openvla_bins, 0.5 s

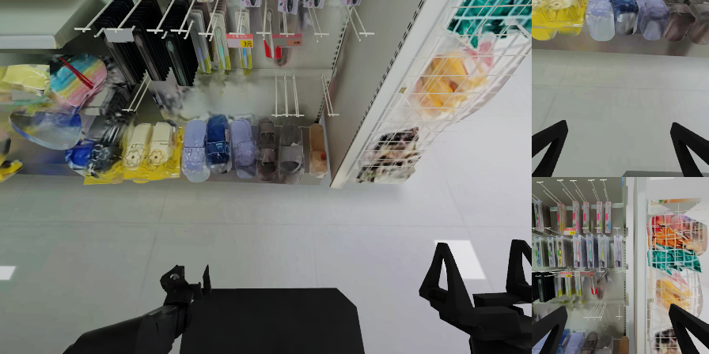R 283 96 309, -4 -98 19, 100 -3 2, 99. L -246 306 786, -1 -47 88, 100 -1 1, 99. Base. Camera 1056, 0 -50 -86

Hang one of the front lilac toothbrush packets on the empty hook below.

128 128 128 128 128 128 252 128 128 128 128 128 128 253 147 131 128
